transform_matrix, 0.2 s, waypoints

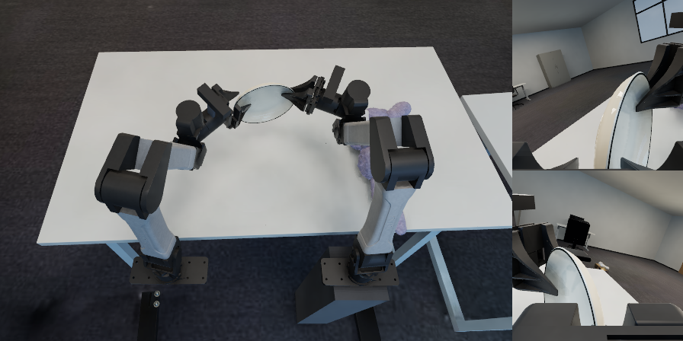R 456 -59 199, 35 93 11, 89 -36 28, 10. L 433 68 191, 71 -70 9, -66 -70 -27, 47. Camera -184 33 846, 51 -1 -86, 1 -100 1
right matrix: -0.303 0.887 0.348 0.456 0.001 -0.365 0.931 -0.059 0.953 0.282 0.110 0.199; gripper: 0.010
left matrix: -0.254 -0.662 0.705 0.433 -0.129 -0.700 -0.703 0.068 0.958 -0.270 0.093 0.191; gripper: 0.047

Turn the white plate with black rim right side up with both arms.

right matrix: -0.312 0.887 0.342 0.455 0.005 -0.358 0.934 -0.058 0.950 0.293 0.107 0.199; gripper: 0.000
left matrix: -0.239 -0.668 0.704 0.433 -0.125 -0.698 -0.705 0.066 0.963 -0.256 0.083 0.184
